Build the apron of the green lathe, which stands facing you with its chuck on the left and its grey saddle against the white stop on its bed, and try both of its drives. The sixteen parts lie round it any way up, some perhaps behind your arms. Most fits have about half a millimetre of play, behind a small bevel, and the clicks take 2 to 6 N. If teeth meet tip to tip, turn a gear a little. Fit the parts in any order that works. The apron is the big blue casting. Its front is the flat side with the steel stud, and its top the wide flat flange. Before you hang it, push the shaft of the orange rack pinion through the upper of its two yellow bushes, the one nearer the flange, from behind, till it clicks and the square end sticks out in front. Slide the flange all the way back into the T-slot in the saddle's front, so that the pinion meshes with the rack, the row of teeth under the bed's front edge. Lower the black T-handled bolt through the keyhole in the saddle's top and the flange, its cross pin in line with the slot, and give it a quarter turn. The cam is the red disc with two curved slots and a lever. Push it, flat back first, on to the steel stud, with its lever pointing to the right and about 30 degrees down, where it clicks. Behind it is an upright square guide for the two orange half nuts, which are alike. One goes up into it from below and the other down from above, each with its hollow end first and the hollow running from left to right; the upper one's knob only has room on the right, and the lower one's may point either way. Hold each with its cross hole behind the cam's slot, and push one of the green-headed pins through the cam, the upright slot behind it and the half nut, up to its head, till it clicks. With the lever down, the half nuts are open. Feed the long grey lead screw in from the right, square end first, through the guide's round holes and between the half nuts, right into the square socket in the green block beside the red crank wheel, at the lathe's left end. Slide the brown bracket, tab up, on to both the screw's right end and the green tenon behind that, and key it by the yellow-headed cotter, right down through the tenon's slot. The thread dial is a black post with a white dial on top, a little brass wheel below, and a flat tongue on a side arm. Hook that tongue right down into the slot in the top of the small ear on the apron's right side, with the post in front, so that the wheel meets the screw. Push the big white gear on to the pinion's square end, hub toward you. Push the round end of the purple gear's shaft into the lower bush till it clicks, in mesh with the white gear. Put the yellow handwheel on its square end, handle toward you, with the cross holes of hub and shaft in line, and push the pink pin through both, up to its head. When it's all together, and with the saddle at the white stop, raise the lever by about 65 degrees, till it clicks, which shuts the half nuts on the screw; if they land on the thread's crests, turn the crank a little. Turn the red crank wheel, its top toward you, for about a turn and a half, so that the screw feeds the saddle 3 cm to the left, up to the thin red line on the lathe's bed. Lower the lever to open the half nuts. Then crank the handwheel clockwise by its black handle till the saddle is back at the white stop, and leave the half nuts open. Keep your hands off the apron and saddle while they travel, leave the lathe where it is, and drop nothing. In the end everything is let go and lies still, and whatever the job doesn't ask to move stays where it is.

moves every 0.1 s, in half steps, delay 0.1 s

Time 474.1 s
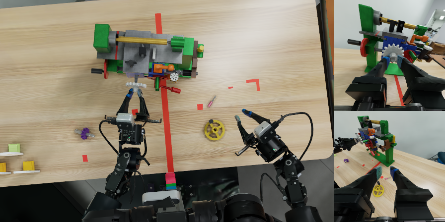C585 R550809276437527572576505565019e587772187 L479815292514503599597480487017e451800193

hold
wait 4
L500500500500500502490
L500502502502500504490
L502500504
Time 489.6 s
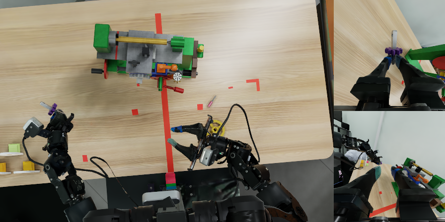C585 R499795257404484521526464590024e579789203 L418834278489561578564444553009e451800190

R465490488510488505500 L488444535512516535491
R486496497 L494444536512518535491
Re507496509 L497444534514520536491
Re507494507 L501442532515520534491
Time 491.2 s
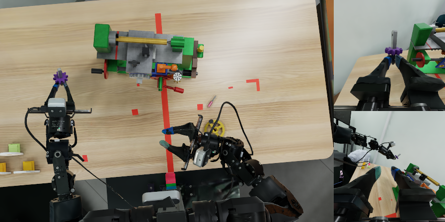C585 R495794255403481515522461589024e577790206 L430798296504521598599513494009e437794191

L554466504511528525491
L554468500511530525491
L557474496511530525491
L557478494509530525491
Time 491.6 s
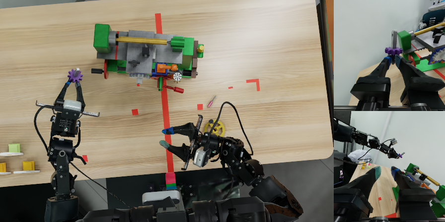C585 R495794255403481515522461589024e577790206 L442792296521515597591534475009e433791191

L560484488507532525491
L560484484507532525491
L560490480507532525491
L561492478508534523491
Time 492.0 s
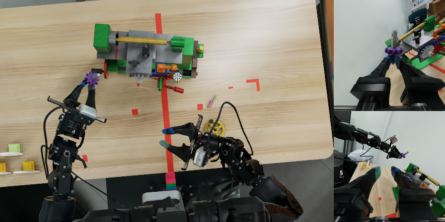C585 R495794255403481515522461589024e577790206 L452790294537515592578549461009e430788191

L559498474504534522491
L557502472504534522491
L553502469504532521491
L543506470502528516491
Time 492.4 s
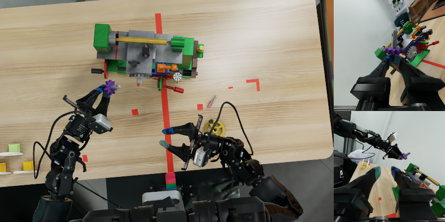C585 R495794255403481515522461589024e578790206 L465790288556520580556562445009e426784192

Re508494505 L535506473501522514491
Re508494505 L518504486499512508491e481478504
L516502486499512506491e481476504
L514504485501512508491
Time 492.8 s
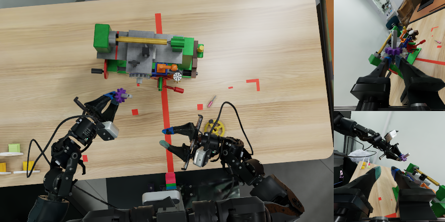C585 R495794255403481515522461589024e578790207 L470792284563525573545565439009e423781192

L516502486501512506491
L513502487499510506491
L511502487499508506491
L511502489500508504491
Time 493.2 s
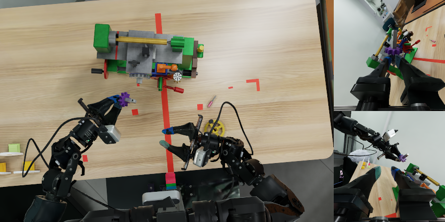C585 R495794255403481515522461589024e578790207 L472792281566527570539567437009e421779192

L513502487500510504491e487480505
L511504489500508504491e485478507
L505498494
L502496498
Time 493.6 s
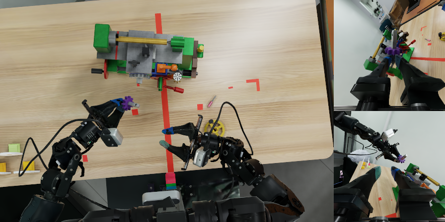C585 R495794255403481515522461589024e578790207 L474794279569530566534567434009e420776193

L500496500
hold
hold
L516508478499514508491
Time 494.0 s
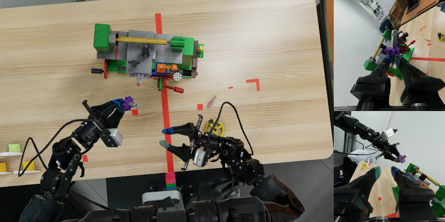C585 R495794255403481515522461589024e578790207 L474794279569529566534567435009e419775193

L531518457496528516491
L524516466497522512491
L517516470497518510491
L515516467497518512491
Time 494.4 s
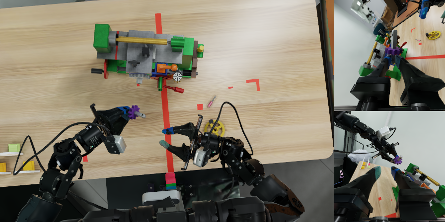C585 R495794255403481515522461589024e578790207 L478796273575535555519569430009e418772193

L516518463495518512491e485470507
L513514473495514508491e487474507
L508510479497512508491
L506506481497510506491
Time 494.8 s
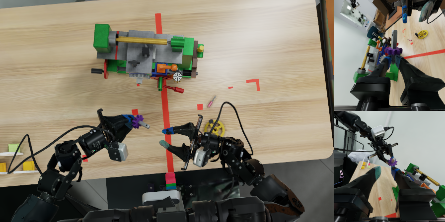C585 R495794255403481515522461589024e578790207 L480799267578542547508567427009e416769194

L506508483497508506491
L506510484498508504491
L506510483498508504491
L504508484498508504491e493484505
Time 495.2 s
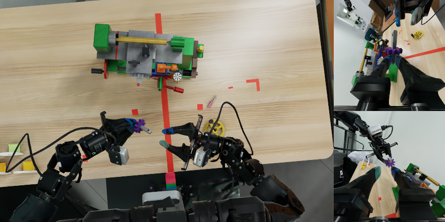C585 R495794255403481515522461589024e578790207 L481800264579544542502567426009e415767195

L504508484496508504491e493482507
L503504492
hold
hold
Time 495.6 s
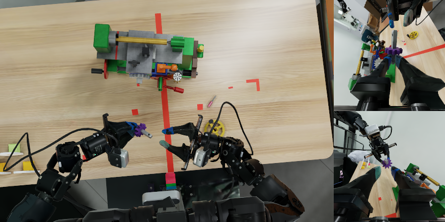C585 R495794255403481515522461589024e578790208 L481801262580547538497566425009e415765195

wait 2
R487500505504498498500
R475502507511496495500
R467500509513494495500
R469496507508494497500
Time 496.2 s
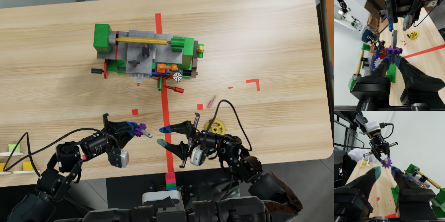C585 R491795257402483512519455587024e577791210 L482801262580547538497566425009e415765195

R473496505506496497500
R484496502
R486496499
R484496498
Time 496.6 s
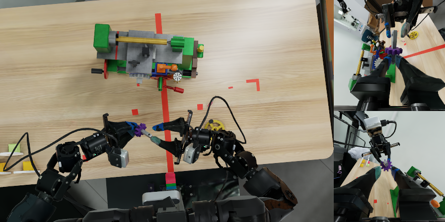C585 R488794258402485511517452586024e574793212 L482801262580547538497566425009e415765195

R482494498
R482492498
R482494498
R484494498
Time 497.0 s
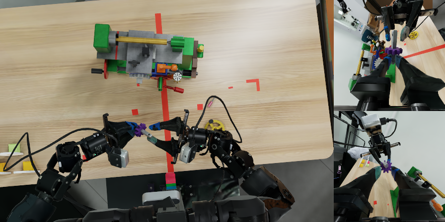C585 R486794258402485511517453586024e573794213 L482801262580547538497566425009e415765195

R490494499502498502475
R494496497502498502475
R496498498500498502488
R496498498500498502489
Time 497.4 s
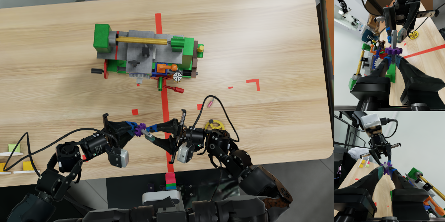C585 R484794258402485510516452586012e572794213 L481801262580547538498566425009e415765195

R496496498500500502489
R498496498500500502489
R498496498
R498496500
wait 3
L500500498500500500514
L500500498500500500513
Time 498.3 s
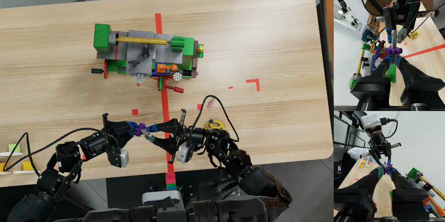C585 R484794258402484510517452586012e572794213 L481801262580547538497566425011e415765195

L500498500502500500510
L498500504
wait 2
L486494495
L477490492
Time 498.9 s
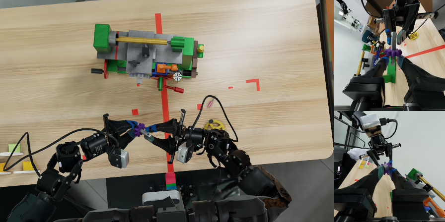C585 R484793258402484510517452586012e571795213 L481801262580546538498566425021e414763195

L475490489
L487494493
L489496493
L491494493
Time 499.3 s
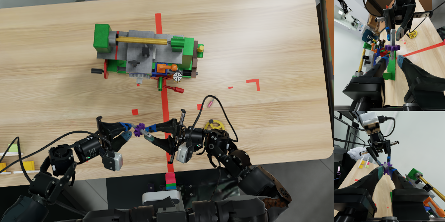C585 R484793258402484510517452586012e571795213 L478799260580546538498566425021e413756195

L486494495
L489494493
L487496493
L489496493
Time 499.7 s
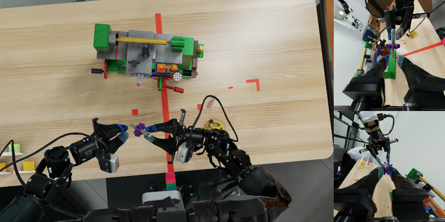C585 R484793258402484510517452586012e571794213 L475798259580546539498567425021e412750196

L494500495
L498502498
hold
hold
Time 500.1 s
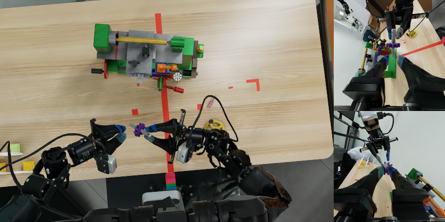C585 R484793258402484510517452586012e571794213 L474797259580546539497567426021e412748196

L496504496503504490500
L495504493506508483500
L491510493506508477500
L493506491509510471505
R503500494493496505490 L493506491511512469500
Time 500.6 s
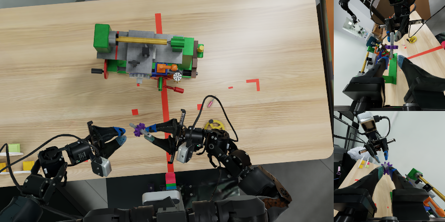C585 R484793258402484510517452586012e571794213 L474797256588533534501570428022e412754195

R505498488487494509490 L491506491511512469500
R505498486483494510490 L490504495509510475500
R507496487483492512490 L492506497508506481500
R505498490487494511490 L496504500505504486500
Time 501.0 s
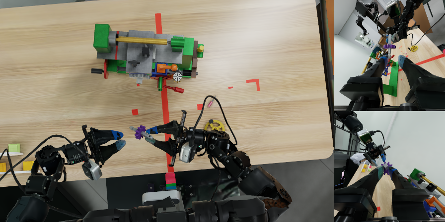C585 R485792256403478508516461591012e572794213 L473798254595513527509573432025e415766193

R505500492489496509490 L498504500503502494500
R503498488485494511490e509494507
R501498490489496507490e509494509
R500504496
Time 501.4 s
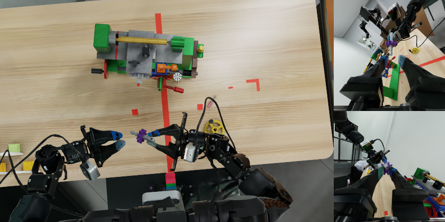C585 R486791254404472507515471595012e572794212 L473798254596508526511574434025e416769194

hold
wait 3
L516498502498498502500
L530498503
L534496499496500502500
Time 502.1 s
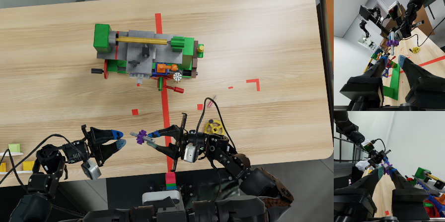C585 R486792254404472506515471595012e573794213 L475798254596509527511575434025e416769194

L524498498
L518498500
L518500502
L518500502
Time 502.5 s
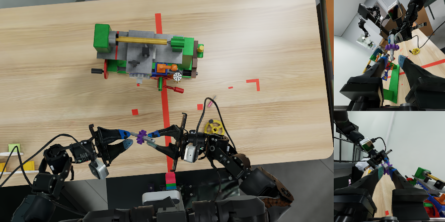C585 R486792254404472507515471595012e573794213 L479798255596510527511573433025e417770194

L514500501
L514500501
L516500504
L516498504
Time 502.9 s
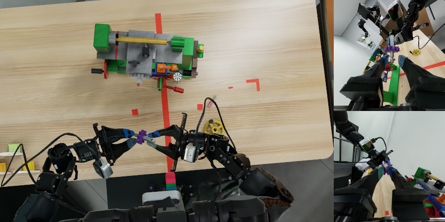C585 R486792254404472507515471595012e573794213 L481798255596510527511573433025e417772194

L510498501500500502475
L504498498500500502475
L502500498500502500487
L502500498500502500491
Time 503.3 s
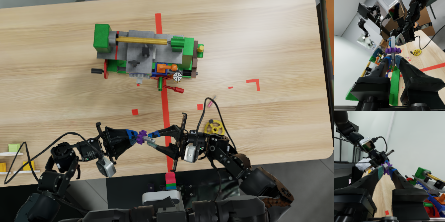C585 R486792254404472506515471595012e573794213 L483798256596510528512573433009e418773194

L500502498498500502491
L500502496498500502491
hold
hold
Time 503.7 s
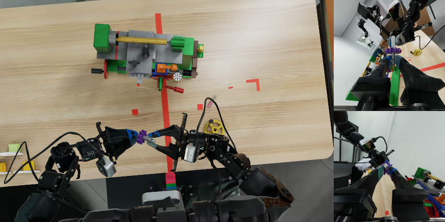C585 R486792254404472507515471595012e573794213 L483798256596510527511573433009e418773194

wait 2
R500500500500500500514
R500500500500500500510
R500500500500500500507
hold
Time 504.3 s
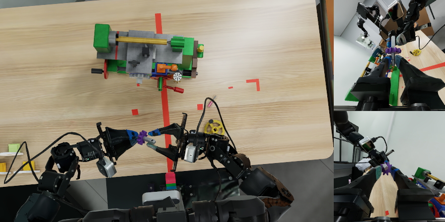C585 R486792254404472506515471595022e573794213 L483798256596511527511573433009e418772194

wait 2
R514504499
R524508498
R528512499
R518512500
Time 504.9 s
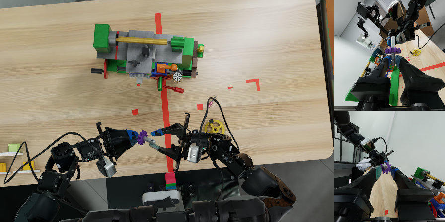C585 R489792254404471506515471595021e574793213 L483798256596511527511573433009e418772194

R516510500
R516508498
R518510498
R516510498e516488506
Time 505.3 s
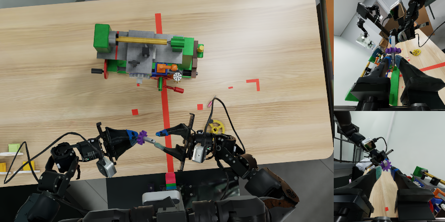C585 R492793253405471506515471595021e576791212 L483798256596511527511573433009e418772194

R516508500e516488506
R514510497
R510504499
R504504500
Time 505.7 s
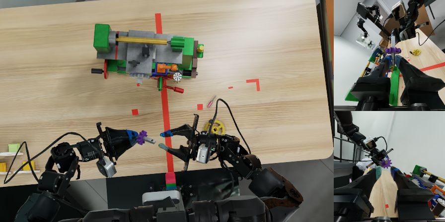C585 R495794253404471506515471595021e578790213 L483798256596511527511573433009e418772194

hold
hold
R520510480505496488500 L513510487492506497491
R540518460510490479500 L525522472483510494491
R552522447511486475500 L536530461477512492491
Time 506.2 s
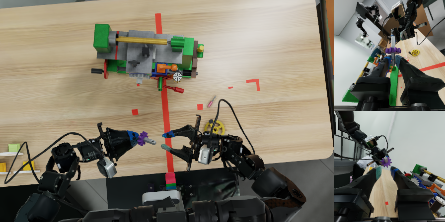C585 R498796250402479503510467594021e582786212 L485800253597511523509569428009e418773194

R552522447511488475500 L536528461477512492491
R543520456510490479500 L532524467481510494491
R536516461508490481500 L529522469481510494491
R530512467506492484500 L527522471481510494491
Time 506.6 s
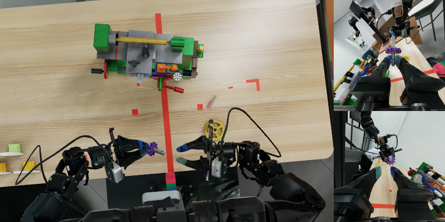C585 R507801241400494495497460592021e590777210 L491805246598510515506558419009e420777194

R525510470505494486500 L527520473483510494491
R521508476505494490500 L520514480488508495491
R511504487503496494500 L518510484490506497491
R502500496 L513510487492504497491
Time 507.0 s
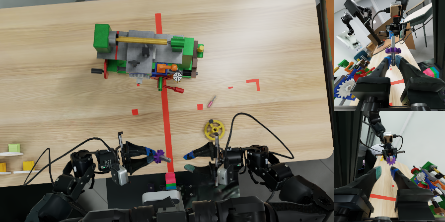C585 R511803237400502491491458590021e593772209 L495808241599508508503549413009e422779194

L513508489492504497491
L511508489492504497491
L511506489494502497491
L511508491494502497491
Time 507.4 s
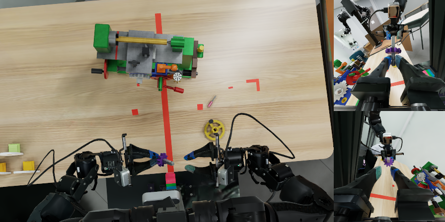C585 R511802237400501491491458590021e593771209 L497809240600508505501545411009e423781194

L511506491494504497491
L507504495
hold
hold
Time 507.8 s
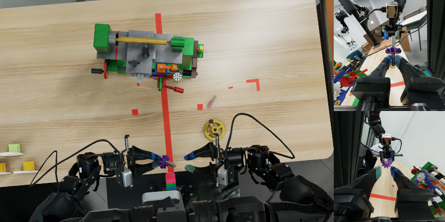C585 R511802237400501491491458590021e593772209 L498810238600507504500543410009e423782195

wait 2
R484504498
R470506497
R462502496
R474498497
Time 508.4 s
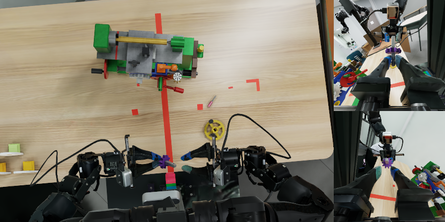C585 R507804237400503491491458590021e592774209 L498810238600507504500543410009e423782195

R480498498
R480498498
R478498498
R482496498
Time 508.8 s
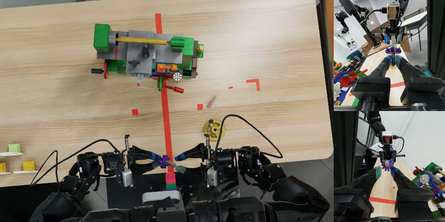C585 R504804237400503491491458590021e590776209 L498810238600507504500543410009e423782195

R484496498
R482496498
R480498498
R486498497500500502478
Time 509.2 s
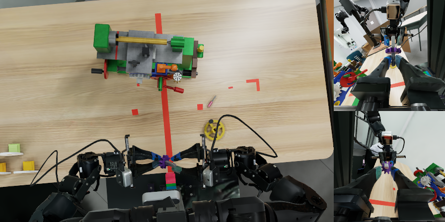C585 R501804236400503491491458590021e589778209 L498810238600507504500543410009e423782195

R494496497500500502478
R496498498498498502491
R496496500500498502492
R498498498498498502492
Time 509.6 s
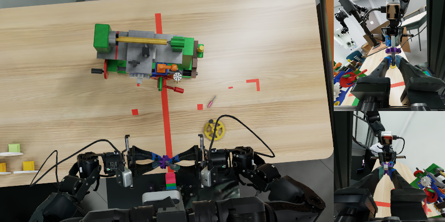C585 R500804237400503492491458590009e589778209 L498810238600507503500543410009e423782195

R496498498
R496498498
hold
hold
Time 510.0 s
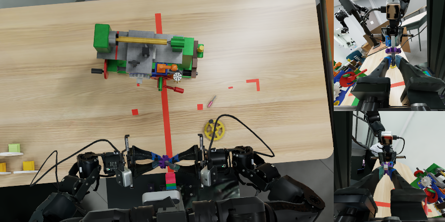C585 R500804237400503491491458590009e588779209 L498811238600507504500542409009e423782195

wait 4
L500500500500500500514
L500500500500500500513
L500500500500500500510
R504502504
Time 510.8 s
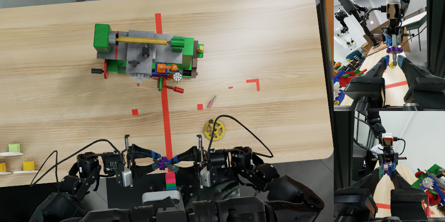C585 R500803236401501490490459591009e588779209 L498811238600507503500542409021e423782195

R504502504
R504502504
L486500499
L474498497
L468502499
L478504502
